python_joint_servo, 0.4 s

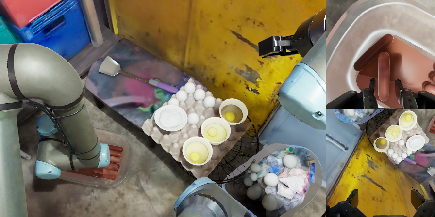R joints 45 -127 111 -96 -71 -42, 371 -264 727, 48 -1 -88, -2 100 -2, 87. L joints 92 -34 132 -188 -90 165, 390 352 58, 0 0 -100, 30 -95 0, 36. Camera -17 16 1232, 46 -3 -89, -4 -100 1
right.servo_j([0.789, -2.221, 1.933, -1.667, -1.244, -0.730])
right.gripper.move(0.087)
left.servo_j([1.601, -0.590, 2.302, -3.283, -1.568, 2.880])
left.gripper.move(0.036)

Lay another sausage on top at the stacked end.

left.servo_j([1.604, -0.564, 2.274, -3.278, -1.566, 2.884])
